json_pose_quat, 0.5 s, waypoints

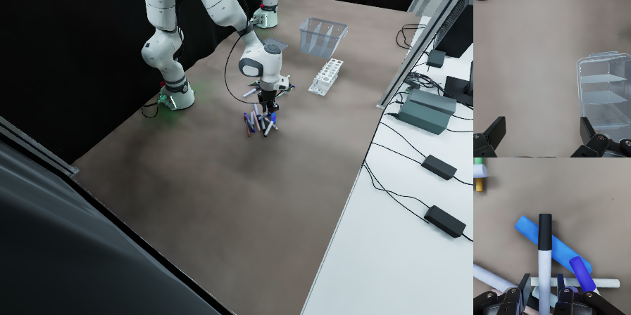R 491 -391 42, -1 0 -100, 94 -35 -1, 34. L 550 524 478, -1 7 -100, -7 -99 -7, 88. Camera 854 -1146 862, -34 44 -83, 83 55 -6
{"right": {"position": [0.491, -0.391, 0.042], "rotation": [0.003, -0.820, -0.572, 0.005], "gripper": 0.034}, "left": {"position": [0.550, 0.524, 0.478], "rotation": [0.035, -0.999, 0.037, 0.007], "gripper": 0.088}}

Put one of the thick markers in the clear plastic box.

{"right": {"position": [0.491, -0.392, 0.033], "rotation": [0.001, -0.826, -0.563, 0.002], "gripper": 0.035}}
